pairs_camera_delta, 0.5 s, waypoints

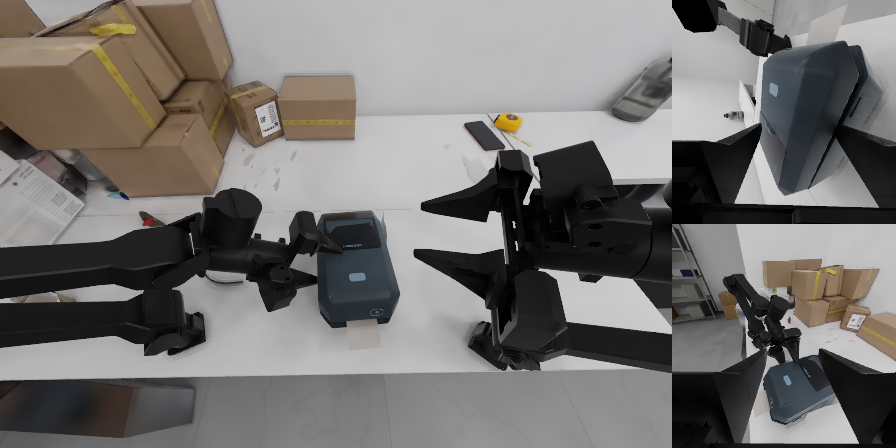R 100 6 248, -90 -6 42, 31 -77 55, 60. L -21 77 432, 86 20 47, -46 71 54, 86. Camera 532, -1 -58 -81

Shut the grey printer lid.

R: position x=-5 y=+2 z=+5 rotation rx=-0.4 ry=+1.2 rz=-0.8 grip=-1 | L: position x=-52 y=-10 z=-52 rotation rx=+2.5 ry=+0.9 rz=+1.6 grip=-1
